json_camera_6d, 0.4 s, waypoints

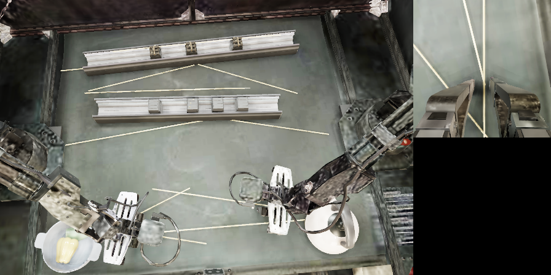R 135 166 811, -38 28 88, -15 92 -36, 21. L -159 231 790, 30 38 87, -15 92 -35, 21. Camera 831, 0 -36 -93
{"right": {"position": [0.135, 0.166, 0.811], "rotation": [0.912, 0.267, 0.311, -0.149, 0.923, -0.355], "gripper": 0.021}, "left": {"position": [-0.159, 0.231, 0.790], "rotation": [0.942, 0.027, -0.334, -0.153, 0.923, -0.354], "gripper": 0.021}}

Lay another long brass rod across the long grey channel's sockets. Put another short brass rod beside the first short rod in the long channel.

{"right": {"position": [0.135, 0.166, 0.811], "rotation": [0.915, 0.264, 0.306, -0.148, 0.923, -0.355], "gripper": 0.013}, "left": {"position": [-0.159, 0.231, 0.792], "rotation": [0.944, 0.030, -0.329, -0.153, 0.923, -0.353], "gripper": 0.013}}
